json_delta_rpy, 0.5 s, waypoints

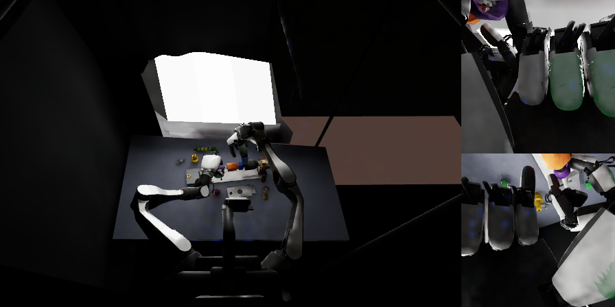R 518 -35 165, -67 16 -72, -70 -46 55, 92, tips 25 134 70, 27 15 79, 19 75 5, 35 73 -7, 50 72 -24. L 501 59 89, 31 -80 -52, 93 13 35, 28, tips 38 -105 66, 38 -51 69, 19 -76 8, 34 -74 -5, 46 -74 -24. Camera -182 24 1294, 54 -1 -84, 0 -100 1

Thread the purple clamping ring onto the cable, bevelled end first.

{"right": {"position": {"x": 0.2, "y": -0.2, "z": 0.0}, "grip": 1.00, "thumb": {"thumb_x": 0.0, "thumb_y": -0.6, "thumb_z": 0.2}, "index": {"index_x": 0.0, "index_y": 0.1, "index_z": 0.0}, "ring": {"ring_x": 0.0, "ring_y": 0.0, "ring_z": 0.1}}, "left": {"position": {"x": 1.3, "y": -8.1, "z": -1.6}, "rotation": {"roll": 0.0, "pitch": 0.0, "yaw": 0.1}, "grip": 0.00, "thumb": {"thumb_x": 0.0, "thumb_y": -0.1, "thumb_z": 0.0}, "index": {"index_x": 0.0, "index_y": 0.1, "index_z": 0.0}, "little": {"little_x": -0.1, "little_y": 0.0, "little_z": -0.1}}}
